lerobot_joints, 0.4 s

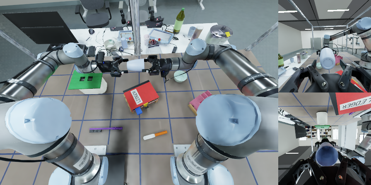R joints 84 -63 82 -27 -7 8, 589 -38 332, 0 100 -1, -100 0 0, 79. L joints -83 -119 -80 -161 8 181, 588 49 337, 0 -100 0, -100 0 0, 88. Camera 181 -34 810, 42 3 -91, -2 -100 -5
{"right_j1.pos": 83.7, "right_j2.pos": -63.1, "right_j3.pos": 82.0, "right_j4.pos": -27.4, "right_j5.pos": -7.2, "right_j6.pos": 8.2, "right_grip.pos": 90, "left_j1.pos": -82.7, "left_j2.pos": -118.8, "left_j3.pos": -79.7, "left_j4.pos": -161.4, "left_j5.pos": 8.2, "left_j6.pos": 181.0, "left_grip.pos": 100}

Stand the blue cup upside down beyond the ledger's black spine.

{"right_j1.pos": 83.7, "right_j2.pos": -63.1, "right_j3.pos": 82.0, "right_j4.pos": -27.4, "right_j5.pos": -7.2, "right_j6.pos": 8.2, "right_grip.pos": 45, "left_j1.pos": -83.3, "left_j2.pos": -119.0, "left_j3.pos": -79.6, "left_j4.pos": -161.4, "left_j5.pos": 7.4, "left_j6.pos": 181.0, "left_grip.pos": 100}
